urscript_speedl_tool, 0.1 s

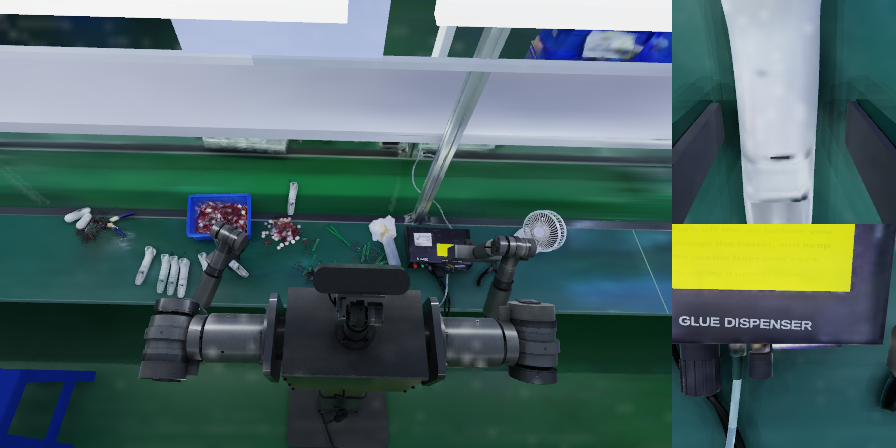R 474 1211 544, 0 95 30, 100 1 -4, 80. L -365 1303 559, -8 99 7, 64 -1 77, 43. Camera 1324, 2 87 49, 100 -2 0

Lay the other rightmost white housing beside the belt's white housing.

speedl(in_tool([0.000, 0.000, 0.000, 0.00, 0.00, 0.00]), a=5) # right
rq_move(0) # right
speedl(in_tool([0.010, 0.001, -0.002, -0.03, 0.05, 0.03]), a=5) # left
rq_move(255) # left
